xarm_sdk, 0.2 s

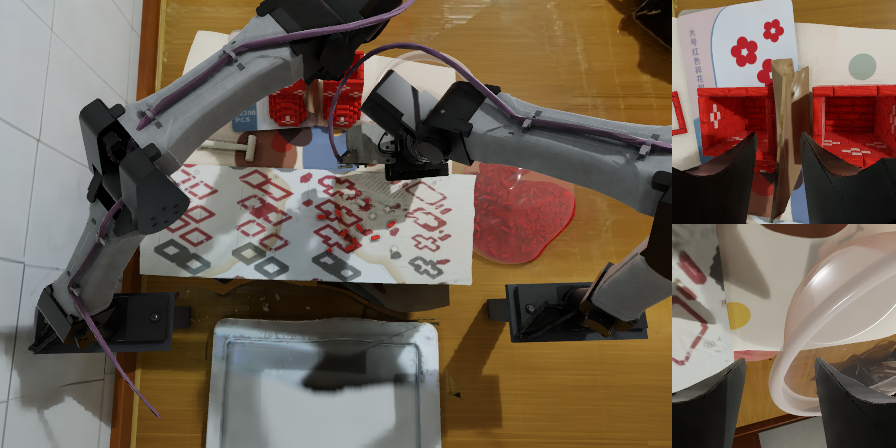R 276 -155 55, 29 0 -96, 96 5 29, 52. L 410 44 119, 65 14 -75, -7 -97 -24, 33. Camera 15 12 724, 19 0 -98, -2 -100 0
right.set_servo_cartesian([276.2, -154.9, 55.4, 163.1, 1.1, 92.7])
right.set_gripper_position(508)
left.set_servo_cartesian([409.7, 44.4, 119.4, -162.0, -38.4, -15.4])
left.set_gripper_position(321)

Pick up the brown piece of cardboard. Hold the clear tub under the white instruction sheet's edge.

right.set_servo_cartesian([276.2, -154.9, 56.3, 162.7, 1.0, 92.7])
right.set_gripper_position(120)
left.set_servo_cartesian([409.8, 44.3, 119.3, -162.0, -38.4, -15.4])
left.set_gripper_position(0)
